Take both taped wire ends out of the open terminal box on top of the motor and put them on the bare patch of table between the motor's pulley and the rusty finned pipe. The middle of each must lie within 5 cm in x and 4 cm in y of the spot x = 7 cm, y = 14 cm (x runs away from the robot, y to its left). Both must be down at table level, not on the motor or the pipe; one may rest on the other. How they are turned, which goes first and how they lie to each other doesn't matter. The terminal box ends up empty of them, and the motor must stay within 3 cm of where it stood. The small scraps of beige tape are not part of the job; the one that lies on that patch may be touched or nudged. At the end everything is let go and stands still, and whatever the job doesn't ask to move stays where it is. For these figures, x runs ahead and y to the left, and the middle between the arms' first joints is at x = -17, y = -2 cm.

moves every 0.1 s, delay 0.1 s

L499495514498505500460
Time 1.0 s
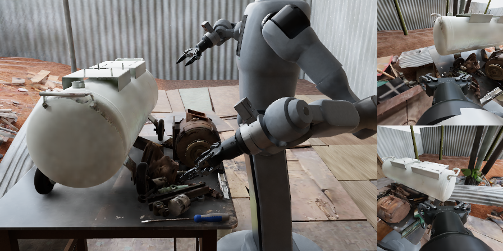C517 R488557683426558467459499591102e630523687 L498595458424557531536496593102e628566485

L497490528496511501460
L496487536496513501460
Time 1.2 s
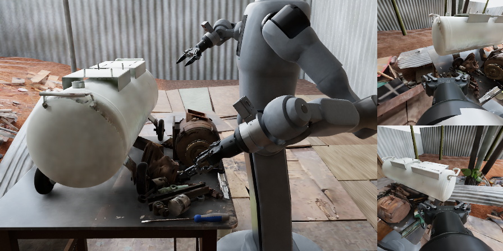C517 R488557683426558467459499591102e630523687 L497593464426557535542499591073e628566484

L497488536496513501460e507480479
L497488536495513501465e507476476
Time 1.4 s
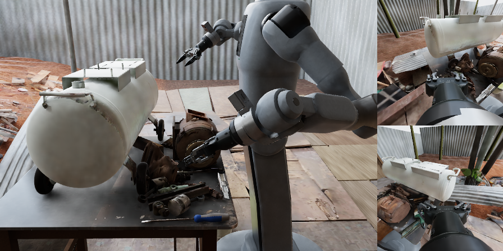C517 R488557683426558467459499591102e630523687 L496590471429557541550501587049e629562480

L498489535495513501478
L497488536496513501492
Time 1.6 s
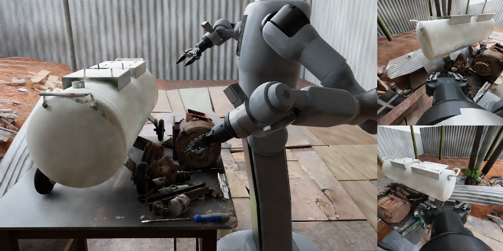C517 R488557683426558467459499591102e630523687 L496588478432559544558505582028e629559476

L498489537496513501500
L498489536496513502500e496483476
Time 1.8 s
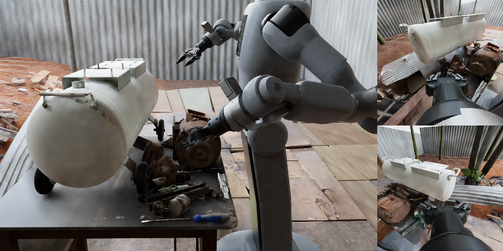C517 R488557683426558467459499591102e630523687 L495586485436560549565507576027e628557472

L498489536496513502500e494480474
L500492535495513501500
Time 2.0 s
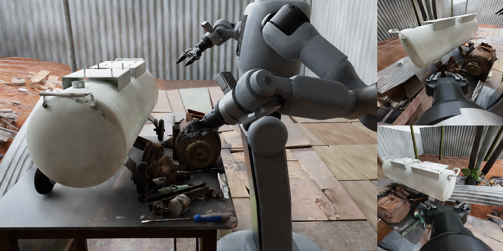C517 R488557683426558467459499591102e630523687 L495584490439560552570509571027e627555469

L499491535495513501500
L499492535495513502500
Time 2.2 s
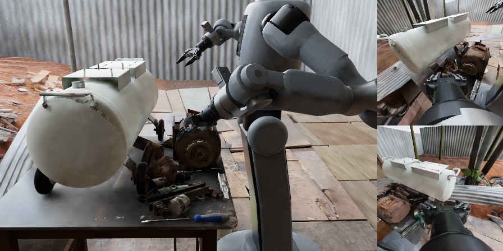C517 R488557683426558467459499591102e630523687 L495583498444561555576512564027e625552464

L499492536495514503500
L499493532496513502500e481487476
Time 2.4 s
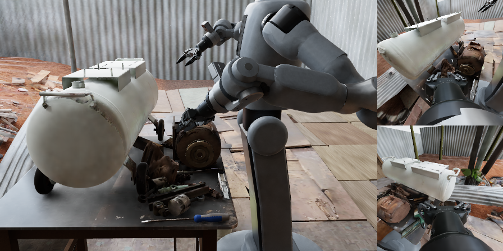C517 R488557683426558467459499591102e630523687 L494581505449563558582515556027e621550459

L499494532496513502500e477484473
L500497535495514503500
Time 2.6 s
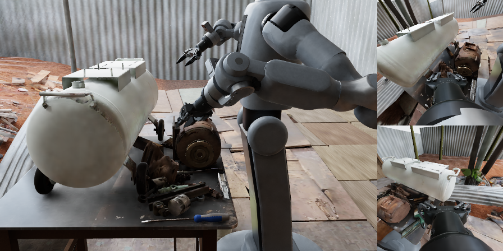C517 R488557683426558467459499591102e630523687 L494580513455564562587518545027e616547453

L500497531496512503500
L499497531496512503500
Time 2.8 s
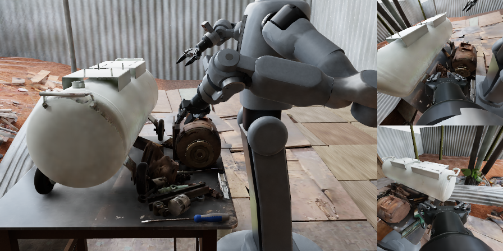C517 R488557683426558467459499591102e630523687 L494579519459565564591521537027e610545448

L499498534495514503500
L500498527496512502500e466479477
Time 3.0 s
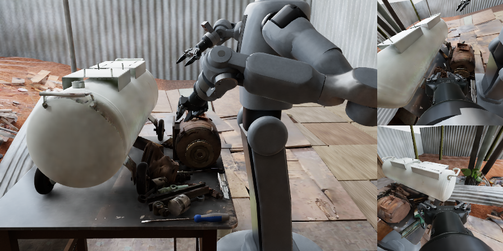C517 R488557683426558467459499591102e630523687 L494579526464567565593524527027e604542444

L500499527495513503500e462473477
L500500532494515504500
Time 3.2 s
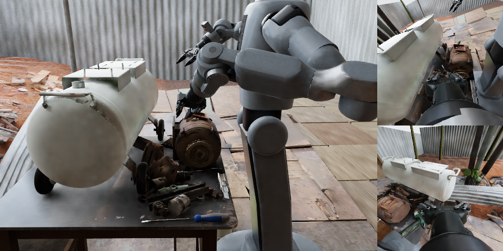C517 R488557683426558467459499591102e630523687 L494579530467568566594526520027e597538440

L501499523496511502500
L501500523496512503500
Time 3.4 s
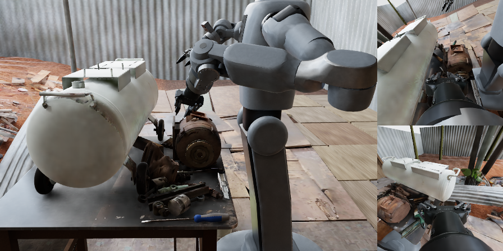C517 R488557683426558467459499591102e630523687 L494579536472570566595528510027e588530435

L500501530494516505500
L502503529492517505500
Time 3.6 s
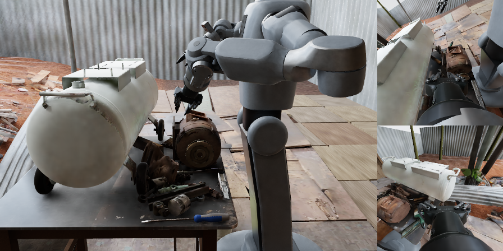C517 R488557683426558467459499591102e630523687 L494578543477570567595531500027e577516432

L502507525490518505500e417384526
L505506529491519505500e431438532
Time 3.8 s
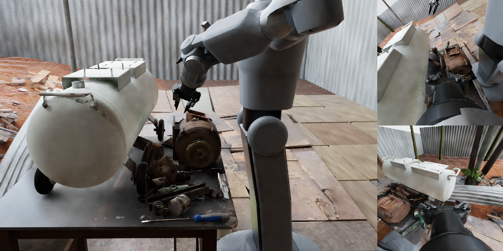C517 R488557683426558467459499591102e630523687 L494578548482573565593535487027e560489433

L504502530493518505500
L503501527493518505500
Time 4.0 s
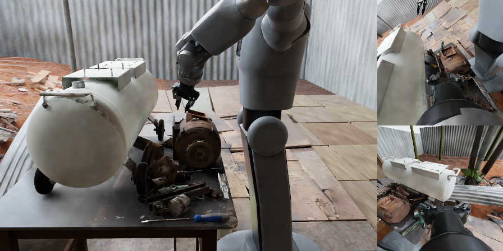C517 R488557683426558467459499591102e630523687 L495580555490578562588537469027e544474442

L502501525493517506500
L503501524493517506500
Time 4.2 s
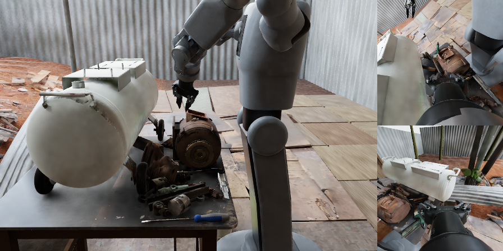C517 R488557683426558467459499591102e630523687 L496580561494581559581538456027e535468448

L504500523493518506500
L504500521492517505500e470485533
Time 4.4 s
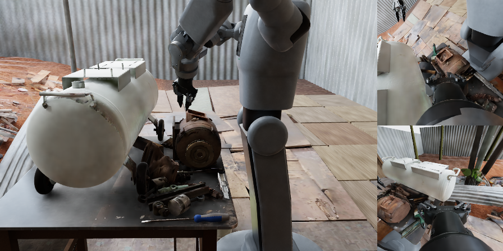C517 R488557683426558467459499591102e630523687 L497580564497583556575539447027e529465454

L504500521492517505500e472487534
L503500521492517506500
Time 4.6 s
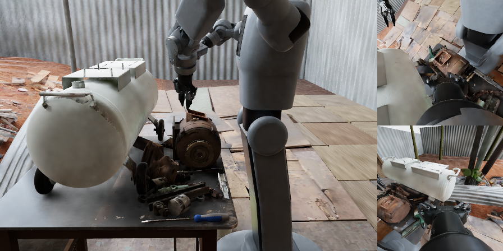C517 R488557683426558467459499591102e630523687 L498580570502587549564537433027e522461463

L503500519491516506500
L504500518490516505500
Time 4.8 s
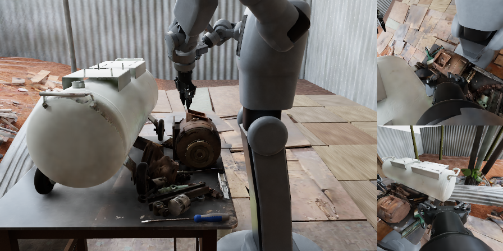C517 R488557683426558467459499591102e630523687 L499581573504590543554534423027e517457471

L504500518490516505500
L501500512495509503500
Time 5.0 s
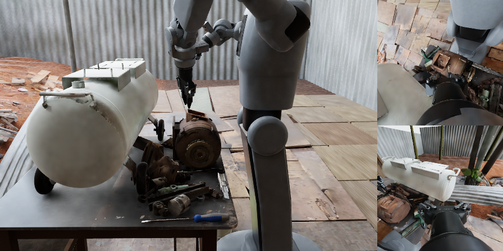C517 R488557683426558467459499591102e630523687 L500581577505593535543530415027e514454479

L501500509495508503500
L502502509493510503500
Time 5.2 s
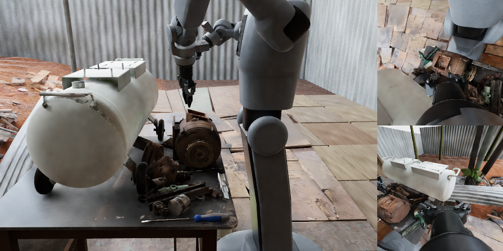C517 R488557683426558467459499591102e630523687 L501581578505595532539527412027e512452485

L502501512494510503500e490498524
L499500507497505502500e493504509
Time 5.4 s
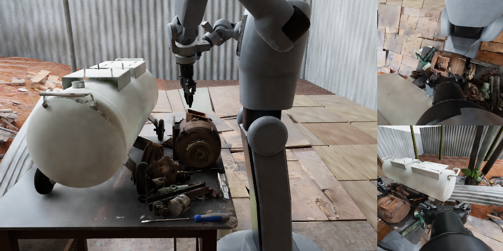C517 R488557683426558467459499591102e630523687 L501582580506596527531524408027e510452490

L501500506498504501500
L501501505497505502500
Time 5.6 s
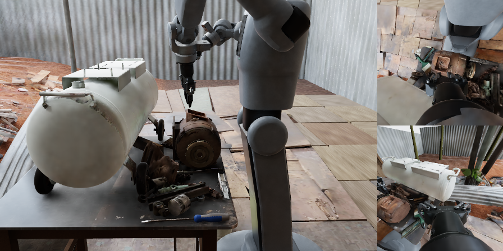C517 R488557683426558467459499591102e630523687 L501582581506597525530523407027e509452491

L501501506496506502500
L501501505496505502500e492506508
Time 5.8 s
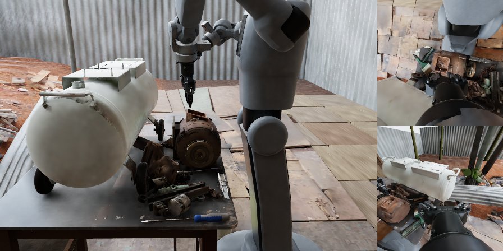C517 R488557683426558467459499591102e630523687 L502582582506597522525520405027e508452495

L500501506497505502500e491510504
L502501506498504501500
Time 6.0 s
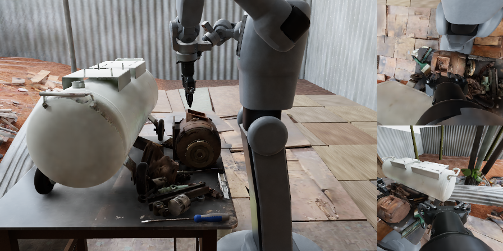C517 R488557683426558467459499591102e630523687 L502582583505598519521518404027e506453497

L500501504498503501500
L499500502
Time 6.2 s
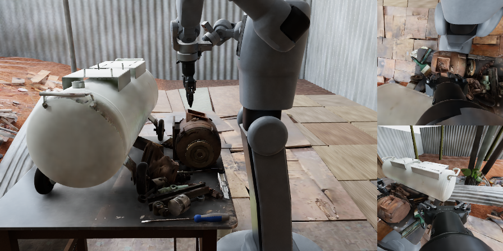C517 R488557683426558467459499591102e630523687 L502583584505598517519516403027e506454498

Le497506497
Le497506496
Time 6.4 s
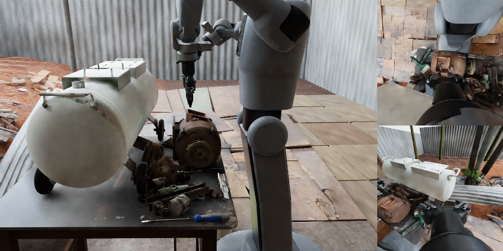C517 R488557683426558467459499591102e630523687 L502583584504598517518516403027e505454498

hold
hold
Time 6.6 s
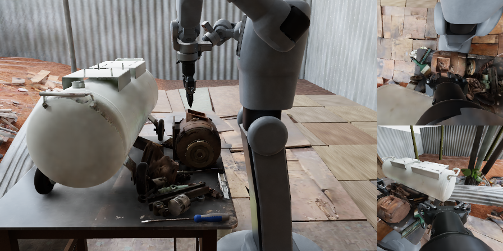C517 R488557683426558467459499591102e630523687 L502583584505598517518516403027e505455498

hold
L501503505499497499500
L502505509497495498500
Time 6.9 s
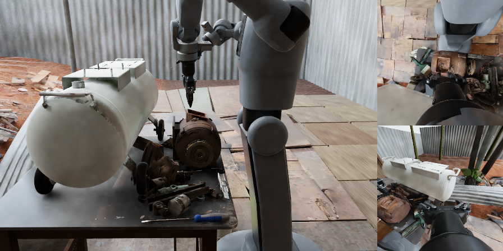C517 R488557683426558467459499591102e630523687 L502583584505598517519516403027e504455498

L502505510497496498500
L500503506e489516500
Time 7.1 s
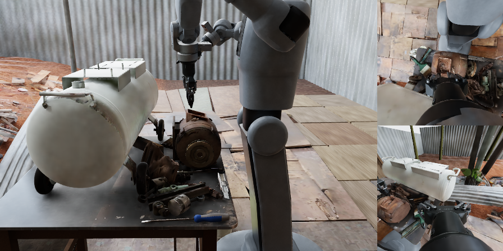C517 R488557683426558467459499591102e630523687 L503584587506599514524513404027e502457501

L500503504499498500500e488519496
L502503505499497499500
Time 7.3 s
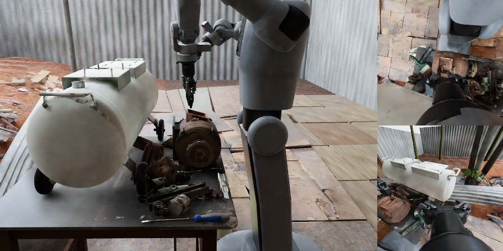C517 R488557683426558467459499591102e630523687 L503585587506599514525512404027e500460502

L502503505498498499500
L501504504498498499500
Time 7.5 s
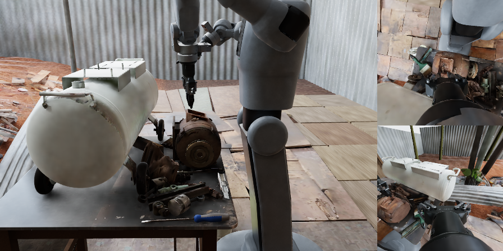C517 R488557683426558467459499591102e630523687 L503585588506599512527510404027e499461503

L501503505499498499500e490516501
L501503504499497499500e489520498
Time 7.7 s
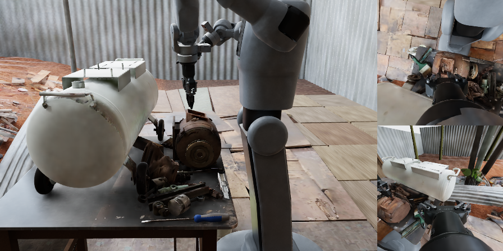C517 R488557683426558467459499591102e630523687 L503586589506599511528509404027e498464503

L502502504
L500501502
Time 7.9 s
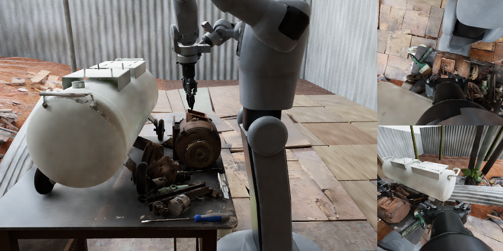C517 R488557683426558467459499591102e630523687 L503587589507599511530509405027e496466503

hold
hold
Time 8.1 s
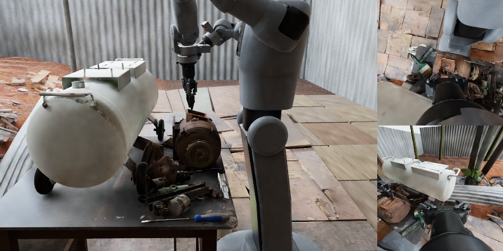C517 R488557683426558467459499591102e630523687 L503587590507599511530509405027e496467504

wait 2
L501507501498500500500
L502513501
L502514500e491518503
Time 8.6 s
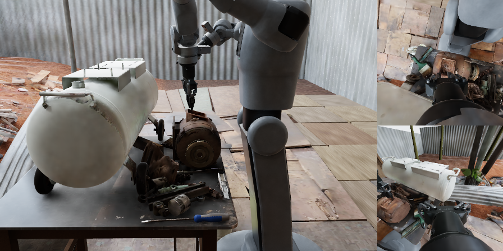C517 R488557683426558467459499591102e630523687 L504589590507599509530507405027e495468505

L500511500499500500500e491520498
L502508501
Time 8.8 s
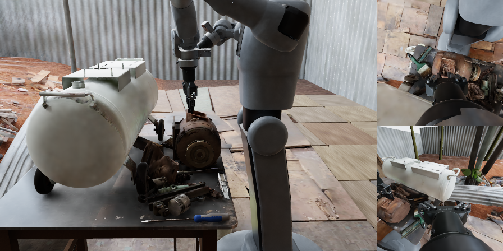C517 R488557683426558467459499591102e630523687 L504592589507599509530506405027e494471505

L500506502
L500505501
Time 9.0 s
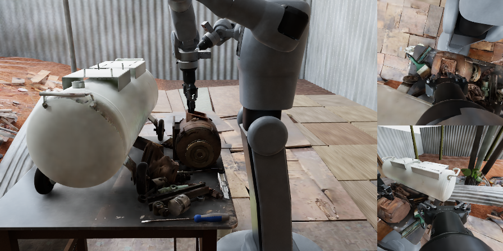C517 R488557683426558467459499591102e630523687 L504593590507599508530506405027e493473505

L500506500499500500500e494517498
L500506500e493520497
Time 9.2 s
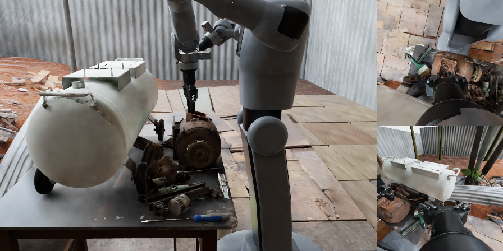C517 R488557683426558467459499591102e630523687 L504594590506600507529505405027e492476505

L502505502
L500503501
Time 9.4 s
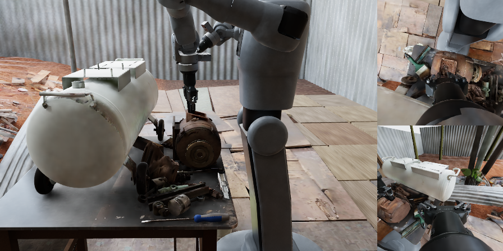C517 R488557683426558467459499591102e630523687 L504595590507599507530505405027e491478505

hold
Le498507499
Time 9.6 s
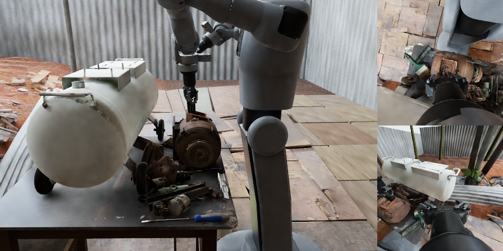C517 R488557683426558467459499591102e630523687 L504596590507599507530505405027e491479505

Le498507499
hold
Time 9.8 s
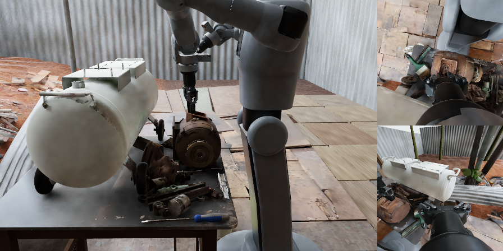C517 R488557683426558467459499591102e630523687 L504596590507599507529505405027e490480505

hold
hold
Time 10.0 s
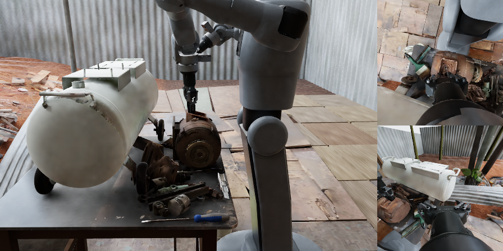C517 R488557683426558467459499591102e630523687 L504596590507599508530505405027e490480504

L500501500499500500474
L500502500499500500474
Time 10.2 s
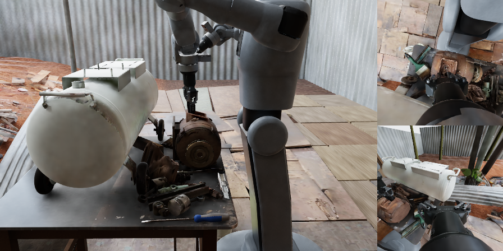C517 R488557683426558467459499591102e630523687 L504596590507600507530505405017e490480505

L500502500500500500484
L500501499500499500490e498507497
